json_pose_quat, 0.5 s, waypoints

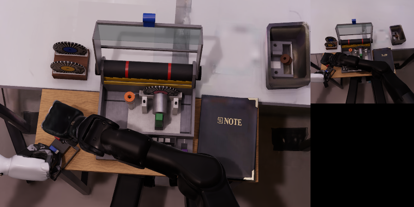R 428 209 78, -28 28 -92, 56 83 8, 15, tips -28 95 159, -33 134 174, -34 100 113, -51 109 108, -69 116 101. L 399 231 32, 75 -40 -53, -52 -85 -8, 25, tips -11 110 152, -9 163 147, 8 124 97, 22 122 94, 44 125 93. Camera 157 -28 1267, 28 -1 -96, -2 -100 0
{"right": {"position": [0.428, 0.209, 0.078], "rotation": [0.176, -0.280, -0.939, -0.096], "gripper": 0.015, "thumb": [-0.028, 0.095, 0.159], "index": [-0.033, 0.134, 0.174], "middle": [-0.034, 0.100, 0.113], "ring": [-0.051, 0.109, 0.108], "little": [-0.069, 0.116, 0.101]}, "left": {"position": [0.399, 0.231, 0.032], "rotation": [0.095, 0.838, -0.254, 0.474], "gripper": 0.025, "thumb": [-0.011, 0.110, 0.152], "index": [-0.009, 0.163, 0.147], "middle": [0.008, 0.124, 0.097], "ring": [0.022, 0.122, 0.094], "little": [0.044, 0.125, 0.093]}}

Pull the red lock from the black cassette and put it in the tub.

{"right": {"position": [0.456, 0.113, 0.130], "rotation": [0.113, -0.316, -0.936, -0.102], "gripper": 0.000}, "left": {"position": [0.401, 0.231, 0.035], "rotation": [0.092, 0.839, -0.250, 0.475], "gripper": 0.009, "thumb": [-0.011, 0.109, 0.152]}}
